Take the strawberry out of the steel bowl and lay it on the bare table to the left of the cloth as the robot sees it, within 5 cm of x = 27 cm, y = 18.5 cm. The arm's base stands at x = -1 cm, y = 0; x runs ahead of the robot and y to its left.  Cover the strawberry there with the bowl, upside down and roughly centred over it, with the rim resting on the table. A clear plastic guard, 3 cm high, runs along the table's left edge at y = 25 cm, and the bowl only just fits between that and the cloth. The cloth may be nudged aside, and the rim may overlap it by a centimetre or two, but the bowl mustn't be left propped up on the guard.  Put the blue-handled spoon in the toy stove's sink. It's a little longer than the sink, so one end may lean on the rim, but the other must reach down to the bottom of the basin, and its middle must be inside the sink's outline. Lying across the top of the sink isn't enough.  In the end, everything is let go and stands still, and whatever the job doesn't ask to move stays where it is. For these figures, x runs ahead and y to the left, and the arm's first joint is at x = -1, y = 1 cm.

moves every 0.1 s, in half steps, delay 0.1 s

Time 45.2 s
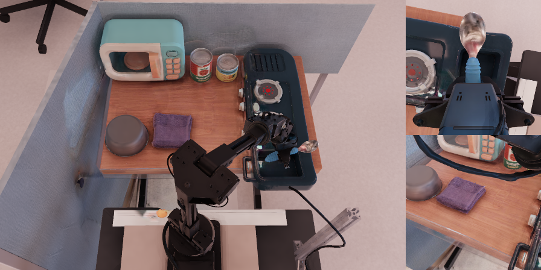C561 R555702349531595504488500599023

R506534492503518499490
R503538495
R497534496
R497528496
R497524496
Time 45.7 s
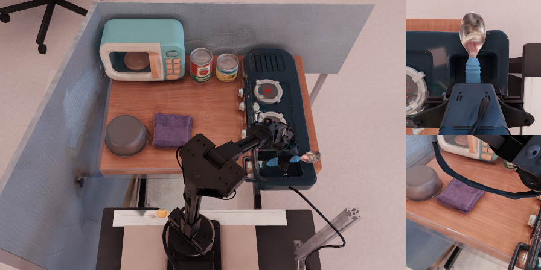C561 R556708348531595503497498600023

R497522496
R497522496
R497520496
R497516496
R496514498
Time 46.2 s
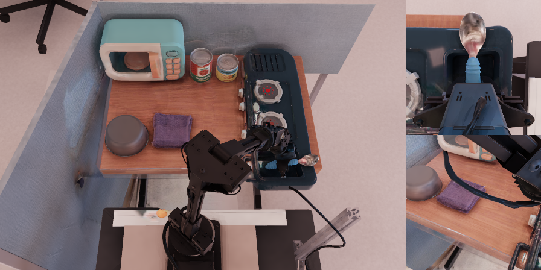C561 R556712348531595502497499600023

R498514499
R497512496
R497508496
R496506498
R498504499
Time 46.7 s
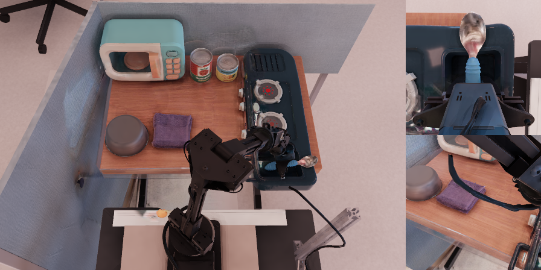C561 R556713348531595502497499600023

R498504499
R498504499
hold
hold
hold
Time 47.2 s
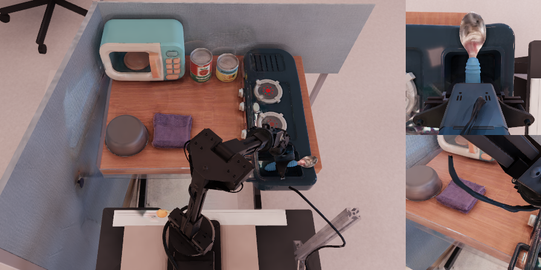C561 R556714348531595502496499600023

R500500500500498500514
R498502499499498502510
R498502499499498502507
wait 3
R487464502
R474430507500496500500
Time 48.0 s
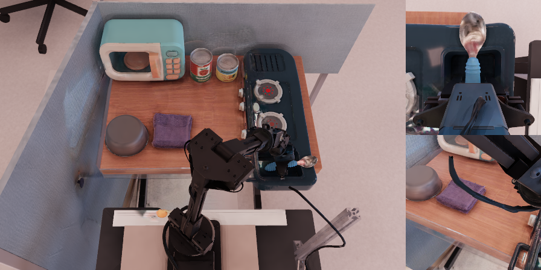C561 R556713348531595501496500600033

R470414509
R472414510504496497500
R483446511504496497500
R492476511504496497500
R495490509
